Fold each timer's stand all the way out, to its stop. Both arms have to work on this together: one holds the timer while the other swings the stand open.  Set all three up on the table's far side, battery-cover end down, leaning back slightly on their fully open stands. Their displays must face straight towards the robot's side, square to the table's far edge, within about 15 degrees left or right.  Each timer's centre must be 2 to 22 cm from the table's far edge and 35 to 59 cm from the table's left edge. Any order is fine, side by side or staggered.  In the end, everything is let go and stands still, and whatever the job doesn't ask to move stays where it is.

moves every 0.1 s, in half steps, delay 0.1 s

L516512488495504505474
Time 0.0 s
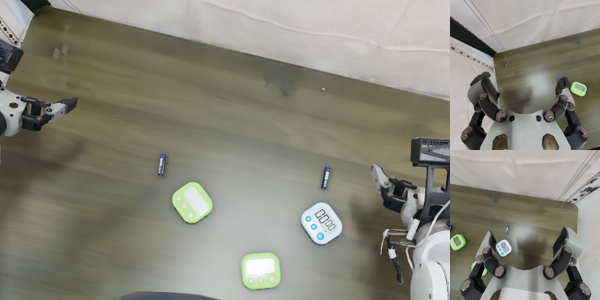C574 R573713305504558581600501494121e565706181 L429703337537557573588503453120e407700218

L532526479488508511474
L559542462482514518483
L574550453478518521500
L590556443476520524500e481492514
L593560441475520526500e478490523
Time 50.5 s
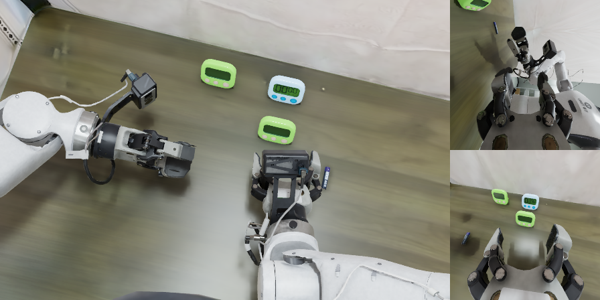C574 R525736316501537593600501498093e588666243 L488720309597513482513401498048e391672261

hold
hold
hold
hold
hold
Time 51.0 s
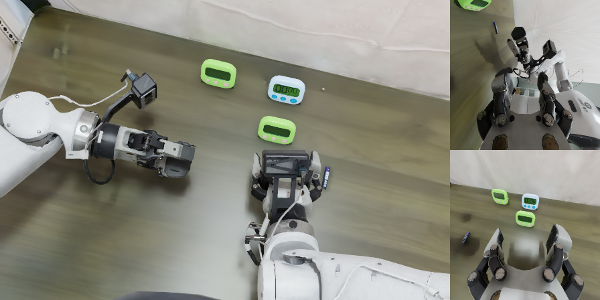C574 R525736316501537593600501498093e588666243 L488720309597513482513401498048e391672261

done
